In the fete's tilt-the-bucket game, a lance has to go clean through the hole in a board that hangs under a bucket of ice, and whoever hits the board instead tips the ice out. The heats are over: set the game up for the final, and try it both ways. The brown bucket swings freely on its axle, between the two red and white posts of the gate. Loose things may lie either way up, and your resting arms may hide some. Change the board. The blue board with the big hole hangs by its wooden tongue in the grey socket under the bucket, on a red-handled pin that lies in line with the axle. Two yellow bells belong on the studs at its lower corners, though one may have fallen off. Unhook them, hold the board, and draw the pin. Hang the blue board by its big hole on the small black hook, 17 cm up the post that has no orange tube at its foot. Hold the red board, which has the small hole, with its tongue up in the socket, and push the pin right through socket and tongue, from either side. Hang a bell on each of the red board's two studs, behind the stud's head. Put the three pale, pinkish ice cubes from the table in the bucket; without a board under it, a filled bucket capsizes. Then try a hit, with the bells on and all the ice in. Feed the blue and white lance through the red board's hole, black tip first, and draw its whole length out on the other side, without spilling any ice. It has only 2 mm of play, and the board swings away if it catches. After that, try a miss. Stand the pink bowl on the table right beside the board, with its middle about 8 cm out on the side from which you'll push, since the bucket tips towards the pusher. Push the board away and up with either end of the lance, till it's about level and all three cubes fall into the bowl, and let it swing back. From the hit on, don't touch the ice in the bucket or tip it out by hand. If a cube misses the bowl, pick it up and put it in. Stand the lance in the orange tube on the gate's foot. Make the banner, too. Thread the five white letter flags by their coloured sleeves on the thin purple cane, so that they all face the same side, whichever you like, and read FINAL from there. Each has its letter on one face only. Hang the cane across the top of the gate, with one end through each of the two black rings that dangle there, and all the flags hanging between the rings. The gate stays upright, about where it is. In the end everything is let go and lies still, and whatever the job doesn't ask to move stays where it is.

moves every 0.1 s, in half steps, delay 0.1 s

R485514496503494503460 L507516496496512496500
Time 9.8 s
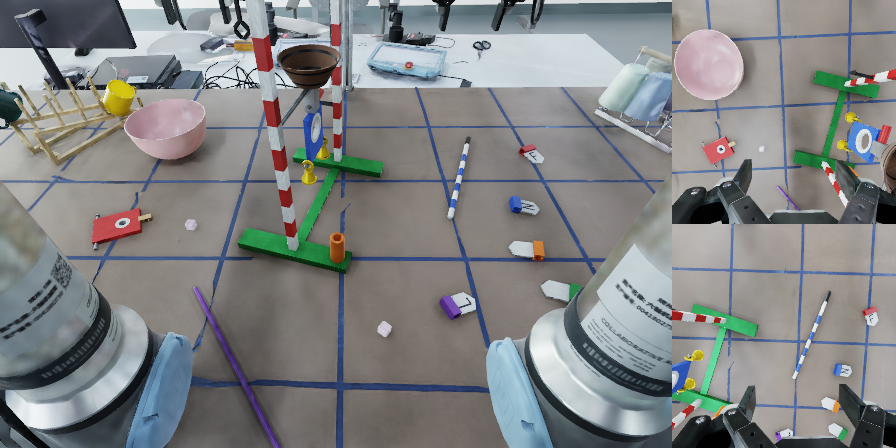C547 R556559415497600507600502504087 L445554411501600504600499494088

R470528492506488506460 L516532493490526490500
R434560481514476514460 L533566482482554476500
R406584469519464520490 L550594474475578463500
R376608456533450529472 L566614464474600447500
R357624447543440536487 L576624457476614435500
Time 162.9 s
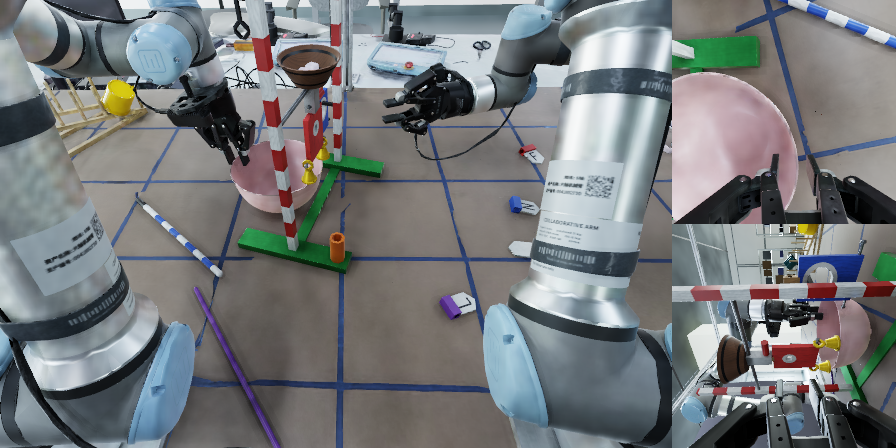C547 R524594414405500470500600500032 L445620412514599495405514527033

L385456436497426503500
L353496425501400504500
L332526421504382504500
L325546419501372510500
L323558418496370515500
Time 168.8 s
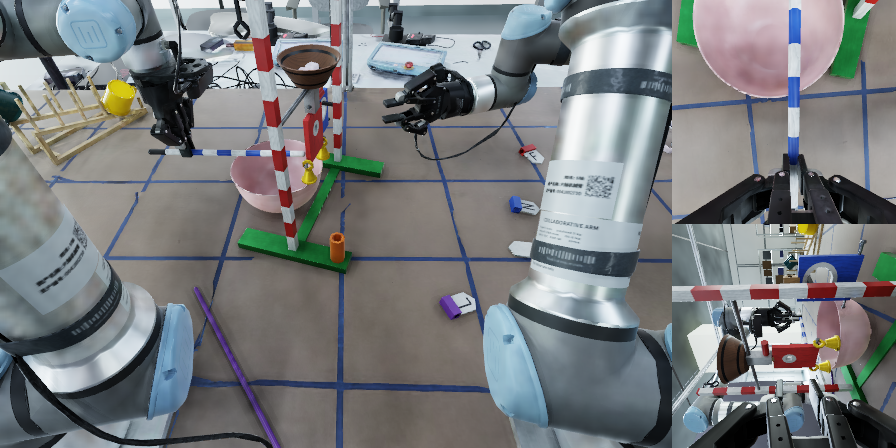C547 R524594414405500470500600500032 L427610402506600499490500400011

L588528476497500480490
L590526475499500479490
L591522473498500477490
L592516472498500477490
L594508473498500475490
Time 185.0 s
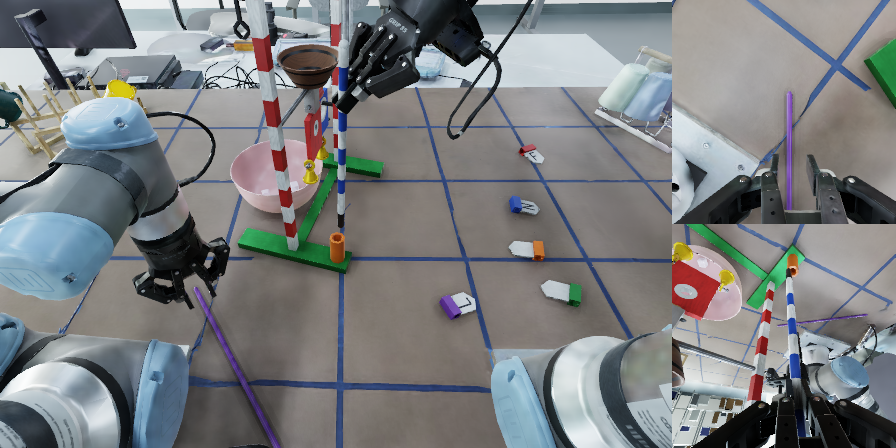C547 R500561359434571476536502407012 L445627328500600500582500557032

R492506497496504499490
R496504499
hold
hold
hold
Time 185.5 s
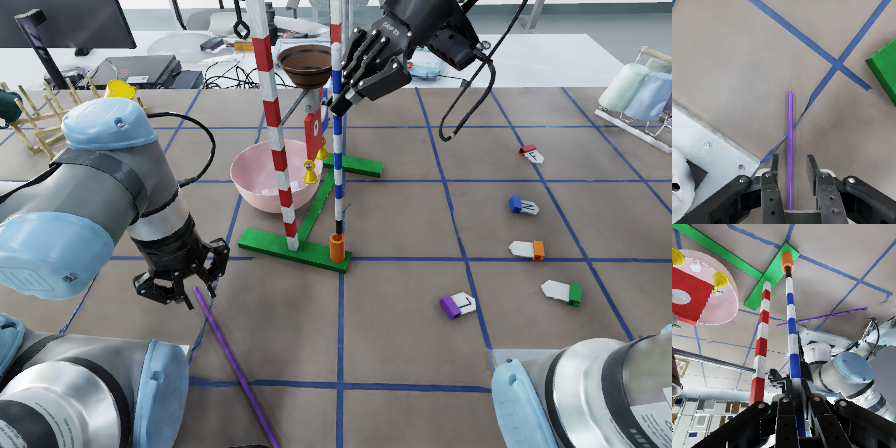C547 R499561358434571476535500406012 L444627328500600500582500557032

hold
R496508499
R493514498
R494522497
R496528499
R497540500
R500550500
R500564500
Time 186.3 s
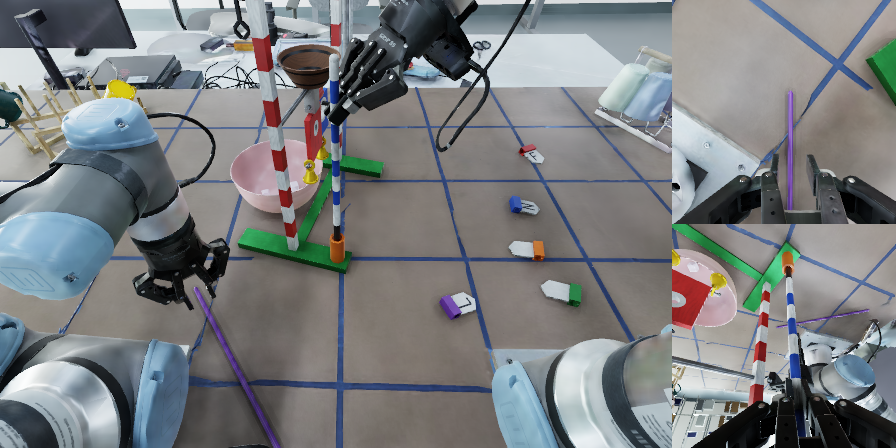C547 R498566358434571476535500406012 L444627328500600500582500557032

R500574500
R500572500
R500568500
R500550500
R500532500
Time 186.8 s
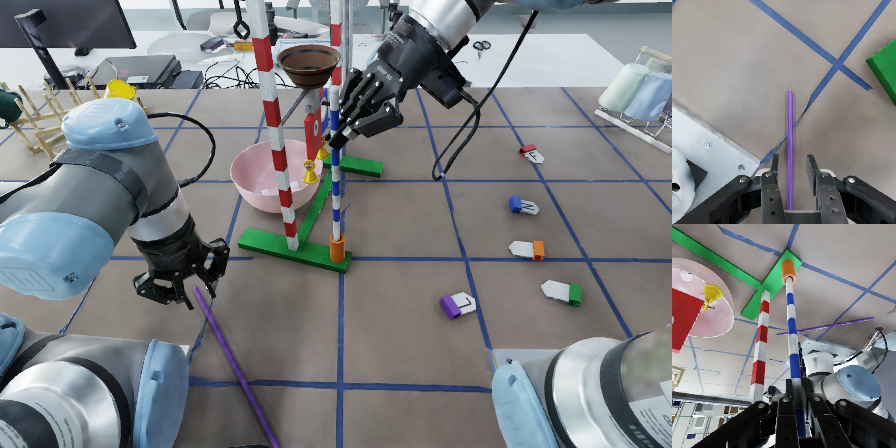C547 R498576358434571476535500406012 L444627328500600500582500557032

R500518500
R500508500
hold
hold
hold
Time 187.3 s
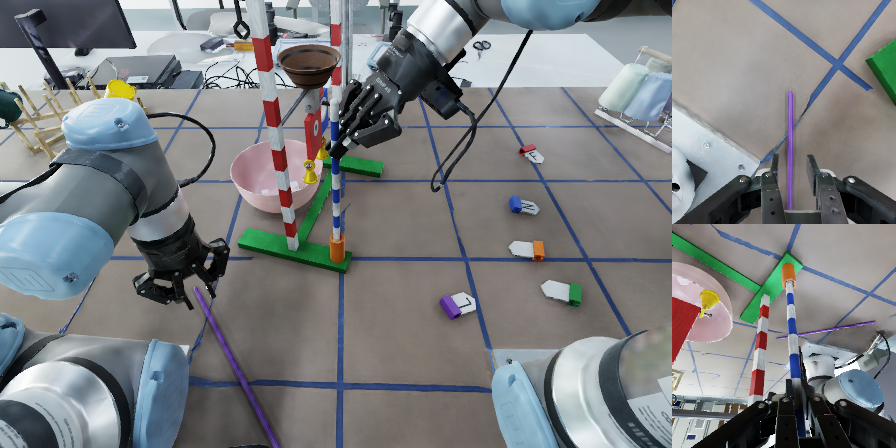C547 R498578358434571476535500406012 L444627328500600500582500557032

hold
hold
R500498500500500500540
R500498500500500500540
R500498500500500500540
R500498500500500500540
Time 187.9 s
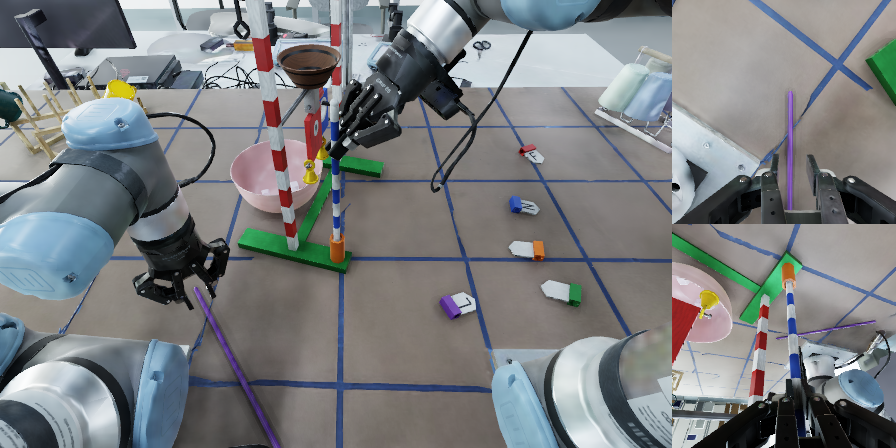C547 R498578358434571475535500406024 L445627328500600500582500557032

R500498500500500500532
R500500500500500500517
hold
hold
hold
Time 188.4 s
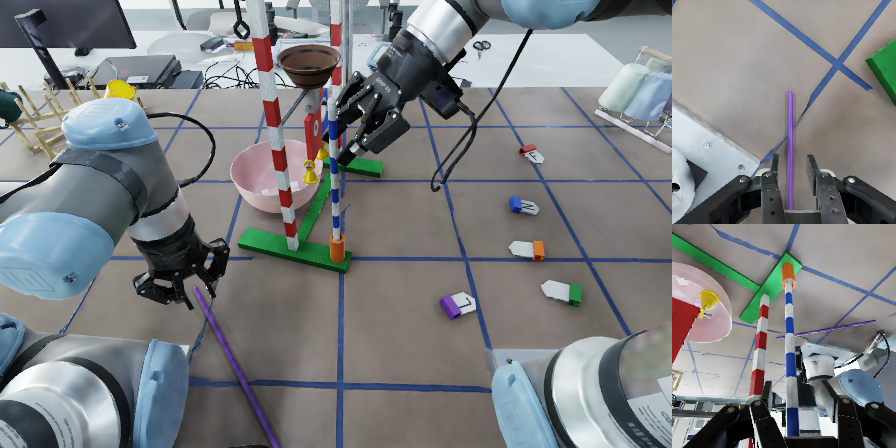C547 R498578358434571475535500406056 L445627328500600500582500557032

hold
hold
hold
hold
hold
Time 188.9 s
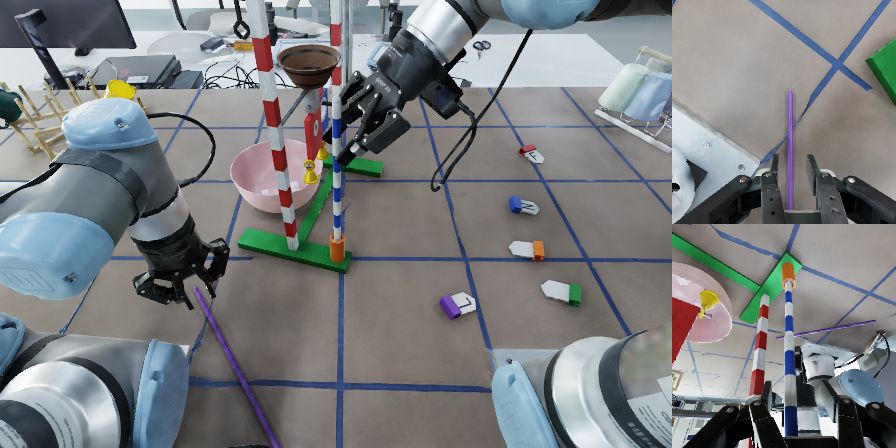C547 R498578358434571475535500406056 L445627328500600500582500557032

hold
R514486506
R527472510
R551450521499502499478
R570434532497504497478
R580454559487522490478
R584480583479538481490
R594514615467560471493
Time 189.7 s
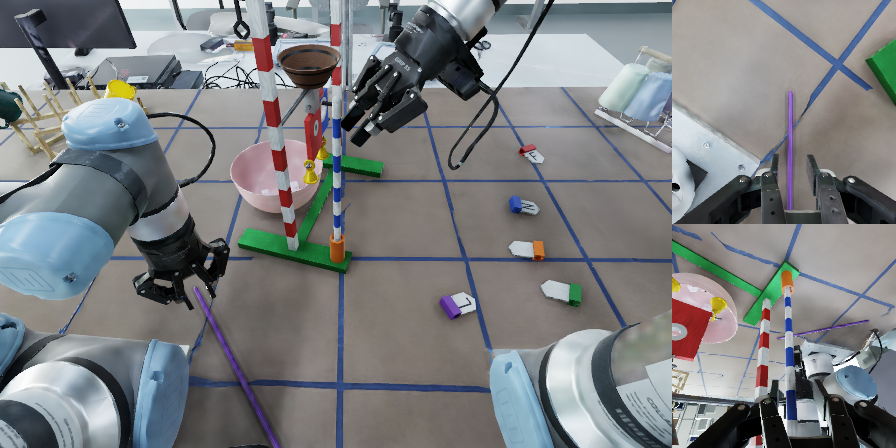C547 R507572363434572476530497405034 L445627328500600500582500557032

R604542642455578463500
R616560657451592458500
R625572666447600457500
R634578668448606458500
R640580665450608460500
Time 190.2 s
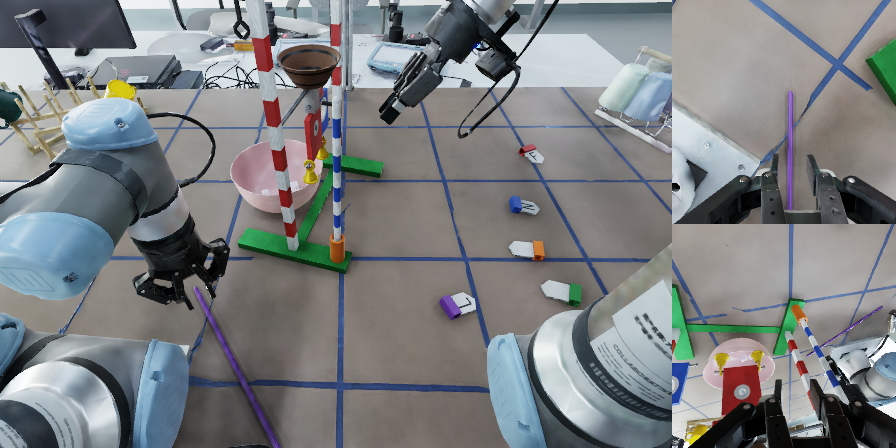C547 R523579385441580485485471405034 L445627328500600500582500557032

R649582659451610461500
R655582654454612464500
R660582648457614467500
R666582643460616467500
R672582637462618470500
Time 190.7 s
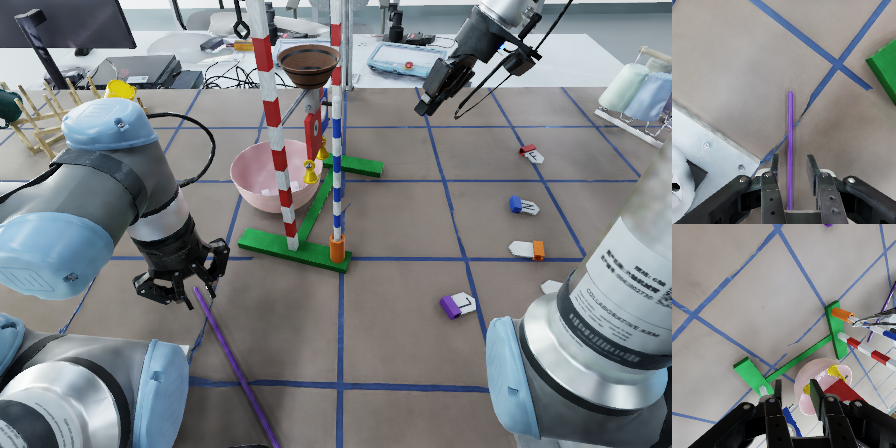C547 R545591408453588496431460440034 L445627328500600500582500557032

R676582630464618471500
R680582623466620474500
R685584616468622475500
R689584609472622477500
R694584602473624478500
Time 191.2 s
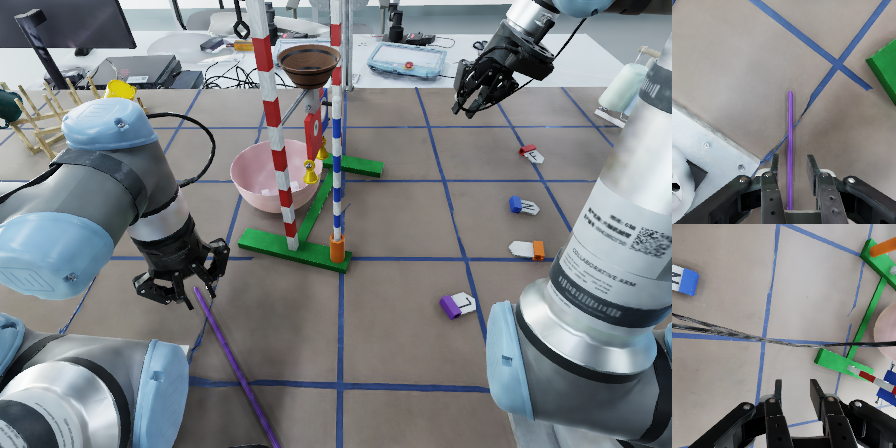C547 R572604427466594504406466500034 L445627328500600500582500557032

R698584595476624478500
R699584588481626480500
R701582578482624481500
R698582570486622483500
R683574557489610486500
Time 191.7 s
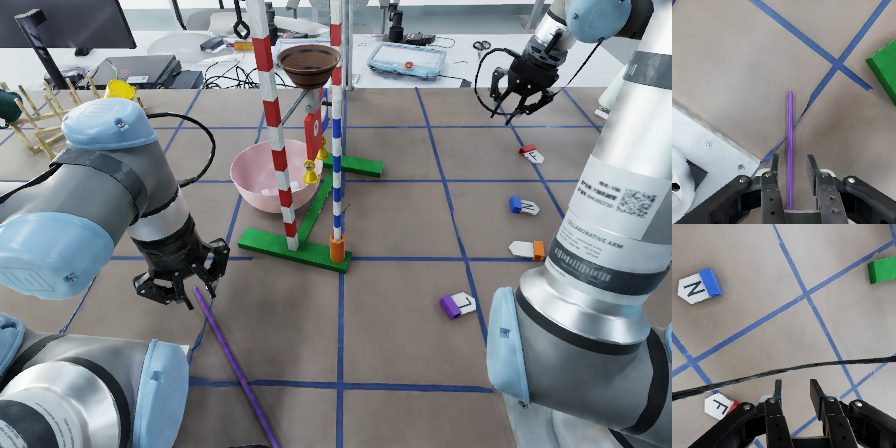C547 R601616440482598510423480561034 L445627328500600500582500557032

R665566547493600487500
R630552533496578490500
R601540524497562491500
R568526515497540494500
R542516509499524496500
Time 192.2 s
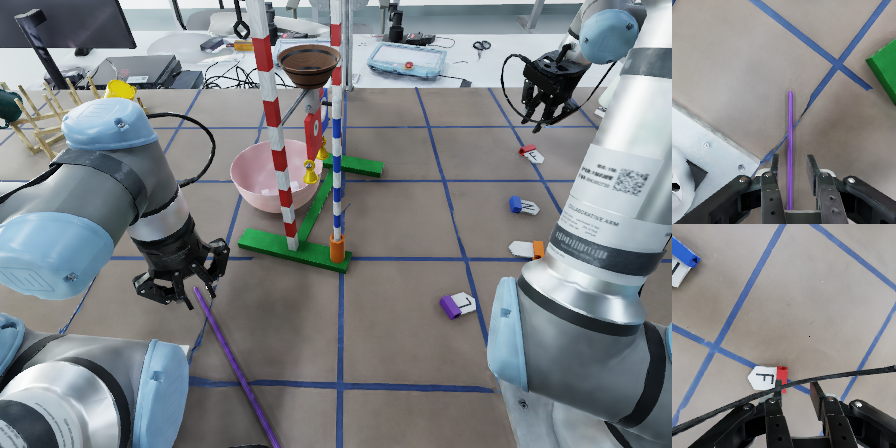C547 R621625446493599513455486588034 L445627328500600500582500557032

R524508505499512499500
R514504503500506500500
R507502502
R504500501
hold
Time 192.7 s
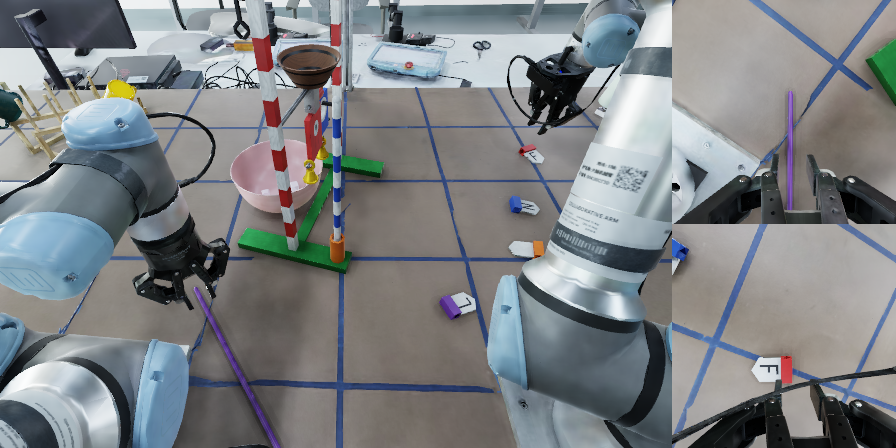C547 R624626446494599513460486591034 L445627328500600500582500557032

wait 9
R501524499 L500524500
R503548497 L500548500
R503570497 L500574500
R504588496 L499594499
R503582497 L499588499
R501572496 L499578499
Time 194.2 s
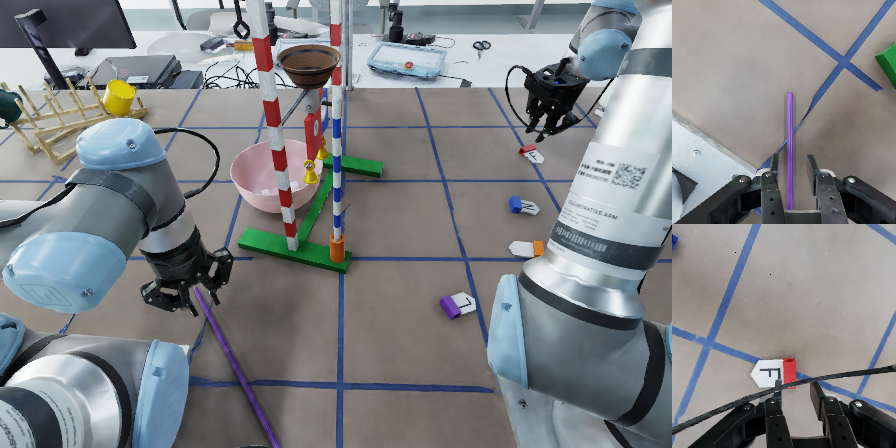C547 R625634447494599513460486591034 L444636328500600500582500557032

R500550497 L499554499
R500532497 L500534497
R500516497500500500466 L500518497500500500468
R499508499500500500466 L500508497500500500468
R499504499500500500466 L500504497500500500468
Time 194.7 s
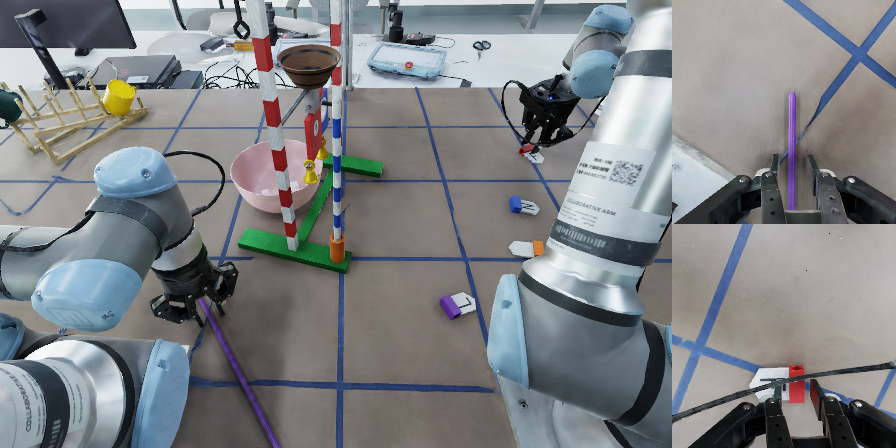C547 R625640446494599513460486591034 L444643328500600500582500557032

hold
R499502499500500500481 L499502499500500500479
R499502499500500500483 L500502500500500500493
R499502499500500500483 L499502499500500500493
R499502499500500500483 L499502499500500500493
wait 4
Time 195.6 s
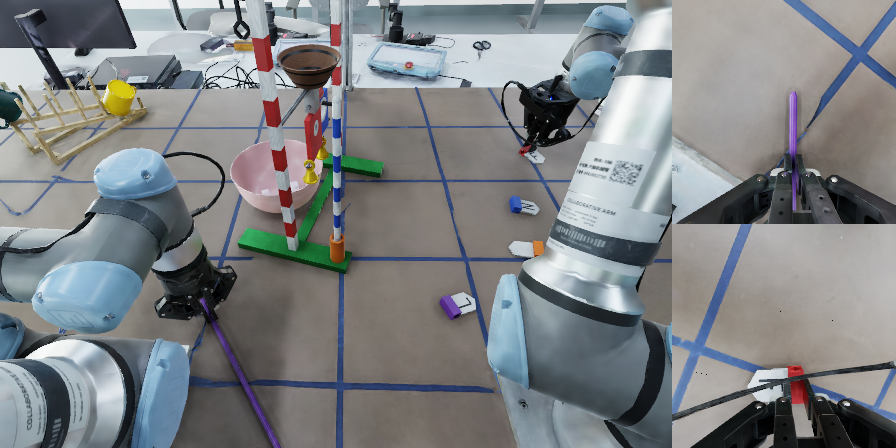C547 R625640446494599513461486591017 L444643328500600500582500557007

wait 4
R499482499 L500480497
R497464497 L500460497
R466442488497494500490 L516432490486486494493
R439424483499488499490 L533412485473474490493
R393420467497480497490 L568408470448450484493
R357424452496474496490 L598410461427430479493
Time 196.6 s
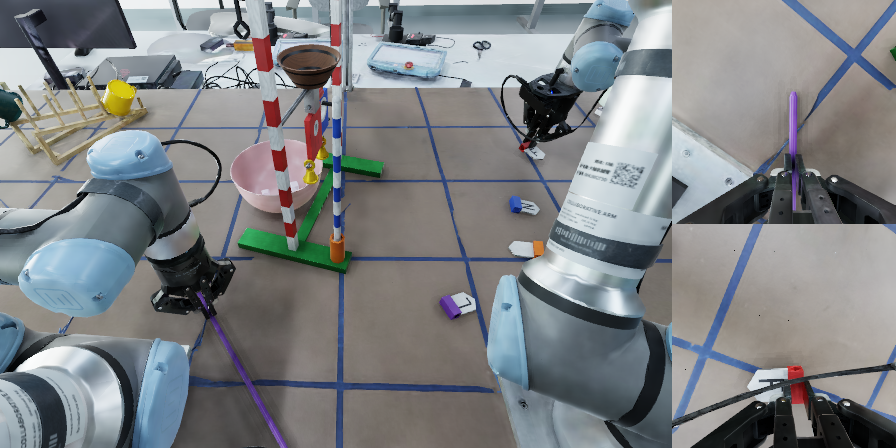C547 R620634445494599512458487590017 L447635327503600493578502563007

R331430435493470496490 L632420453408416474493
R316434422493466496490 L655428450397406474493
R312436409493466496490 L666438453389402477493
R314440399494464494490 L669446456384402478493
R317442388494464494490 L662452463380404483493
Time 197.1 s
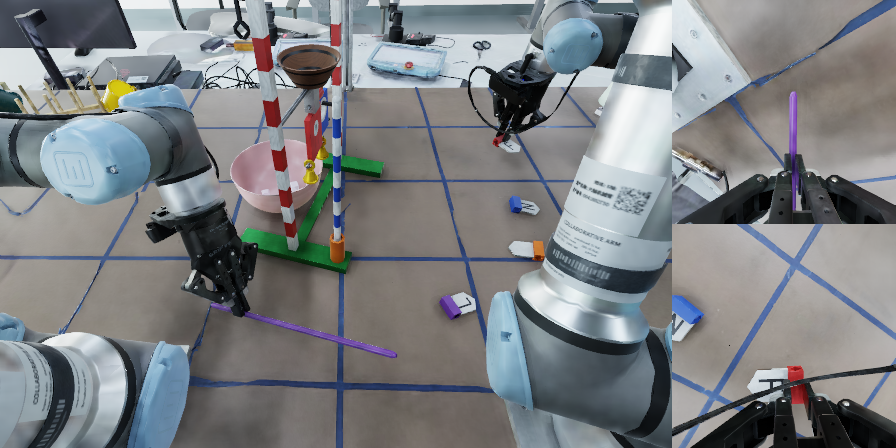C547 R594624434494600507444491582017 L468624319529583453546531583007

R321444378494462494490 L653454469376406487493
R328448369494462494490 L646454478373410489493
R334450360494460494490 L642450482369414491493
R343454349493460493490 L644448491369418494493
R350456342493460493490 L649444495370424495493
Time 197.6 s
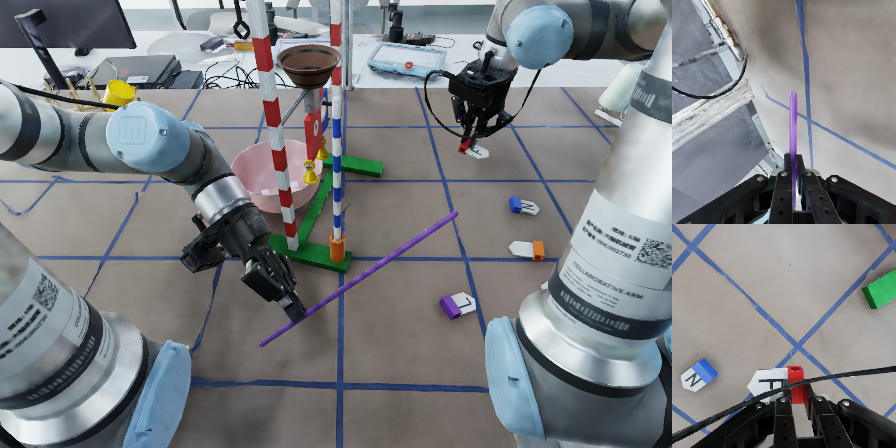C547 R568616415496600503429495570017 L491617314562540433514579560007

R365462344494462494490 L643454501381432498493
R379466347496462493490 L637462501394440503493
R400474363497468494490 L612478503416454506493
R419480378497474494490 L589490503435464507493
R439486403499482496490 L558496502457478505493
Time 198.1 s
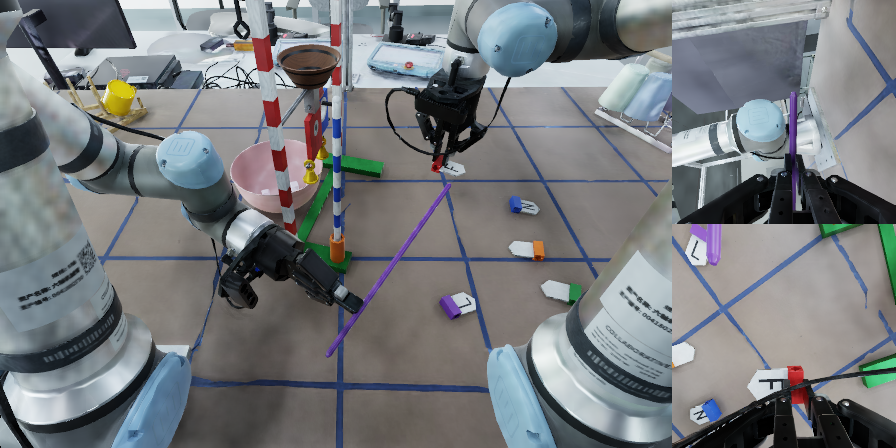C547 R549611393499600500417499555017 L511611314583504444502599511007

R453490423499488499490 L534500501474486505493
R470494449499494499490 L517500500486492503493
R482496467 L508500500493496501493
R490496481 L504500499
R496498490
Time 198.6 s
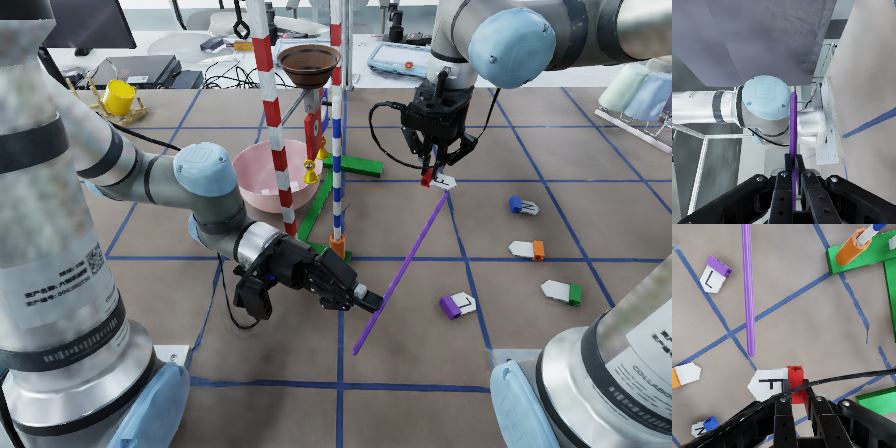C547 R544610384500600499414500552017 L515611314586500449500600500007

R497498494
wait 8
R514498492
R526498483
R544498471
R559498460
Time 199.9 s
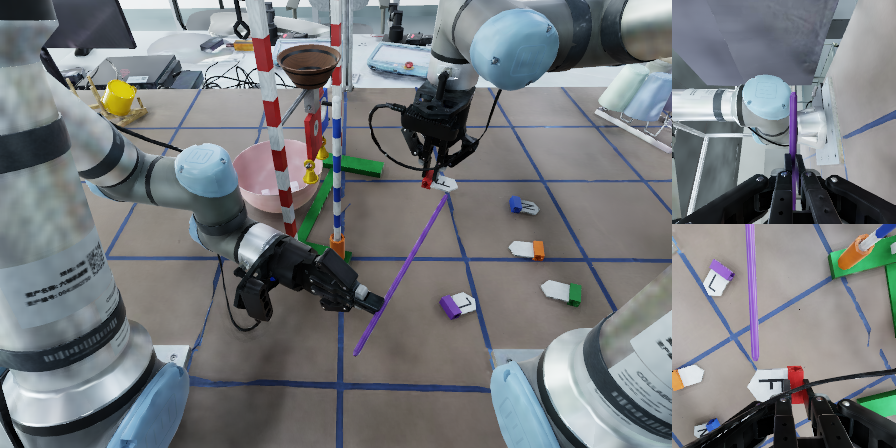C547 R545610382500600499414501551017 L515611314586500449500600500007

R556498460
R551498464
R536500474
R521500485
R511500492
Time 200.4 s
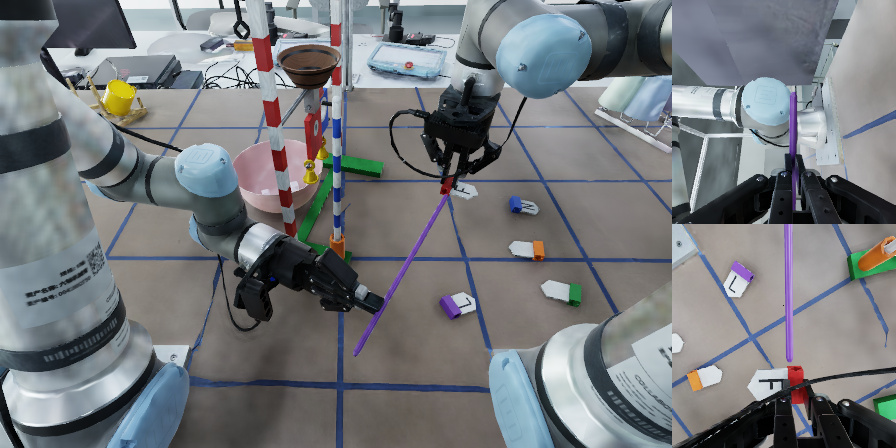C547 R552610377500600499414501551017 L515611314586500449500600500007

R506500497
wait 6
R496498493
R492496489
R489496483
R486496480
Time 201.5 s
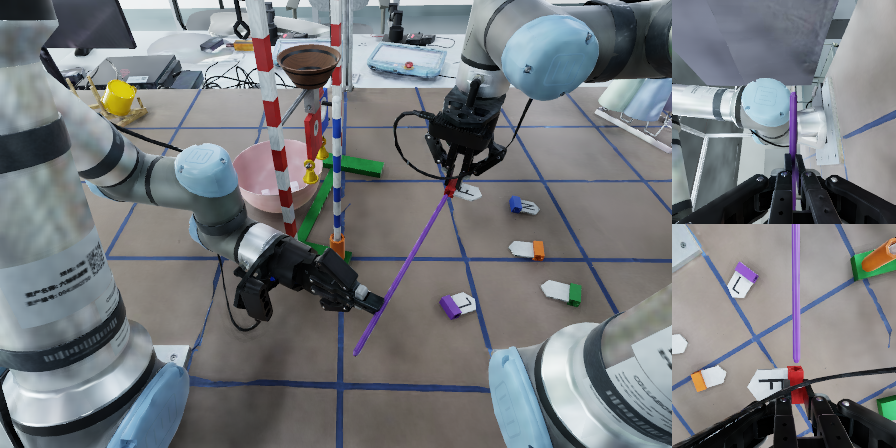C547 R553609376500600499414500551017 L515611314586500449500600500007

R479498470
R474498459
R467498446
R461500437
R464500440
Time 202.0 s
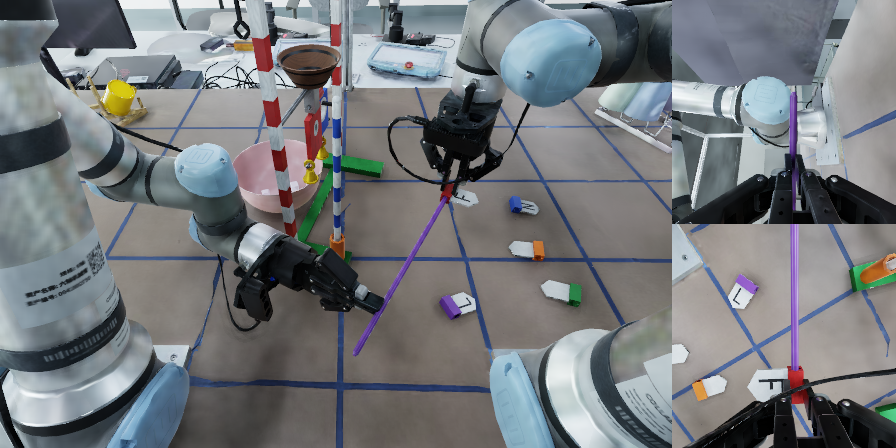C547 R549609370500600499414500551017 L515611314586500449500600500007

R467500446
R477500461
R485500476
R492500486500500500515
R496500493500500500515
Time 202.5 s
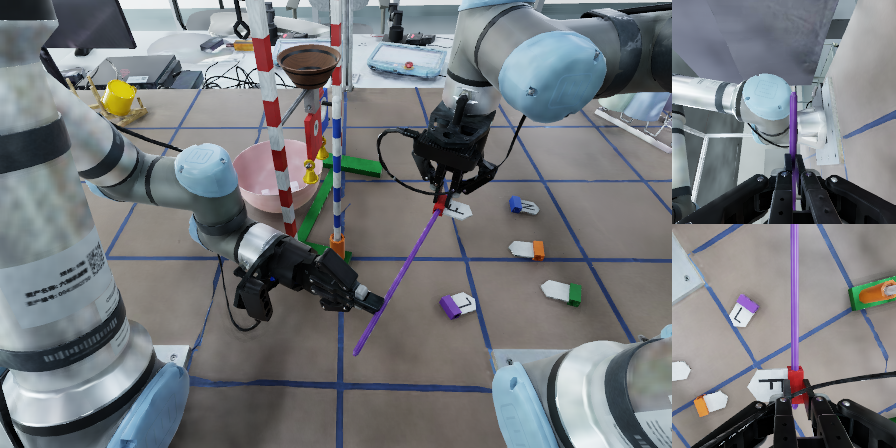C547 R545609364500600499414500551017 L515611314586500449500600500007

R497500497500500500515
R499500499500500500515
R500500500500500500509
hold
hold
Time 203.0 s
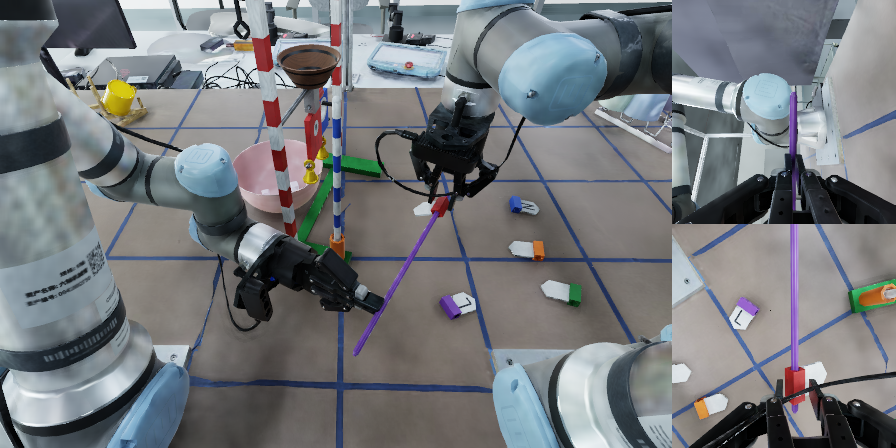C547 R545609363500600499414500551032 L515611314586500449500600500007

hold
hold
hold
hold
hold
